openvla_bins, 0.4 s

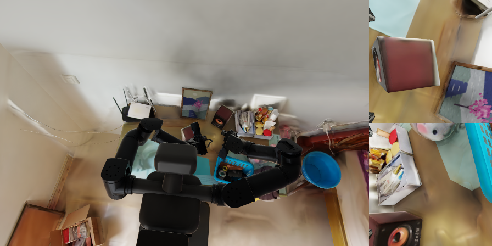R 315 85 1349, 34 -4 94, -85 -44 29, 106. L 59 108 1375, -17 -8 98, 96 -25 15, 107. Camera 1446, 2 -46 -89

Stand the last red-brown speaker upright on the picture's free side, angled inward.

128 128 128 128 128 128 255 123 123 149 131 125 120 255
